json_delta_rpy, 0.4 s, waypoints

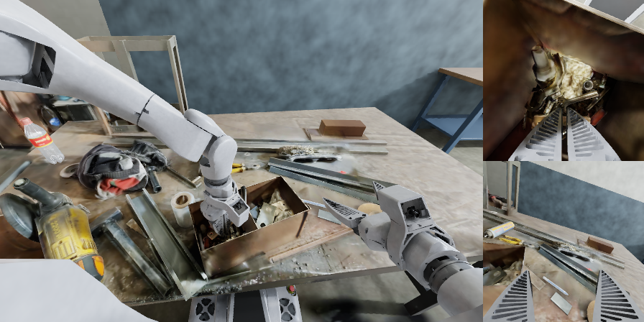R 114 -256 239, 92 1 -38, 14 -94 31, 119. L 124 81 45, 0 0 -100, -70 72 0, 7. Base. Camera -221 24 620, 78 0 -63, 0 -100 1

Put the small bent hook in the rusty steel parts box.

{"right": {"position": {"x": 0.1, "y": -0.2, "z": 0.0}}, "left": {"position": {"x": 1.2, "y": 2.4, "z": -0.3}, "rotation": {"roll": 0.2, "pitch": -0.2, "yaw": 0.5}, "grip": 0.17}}
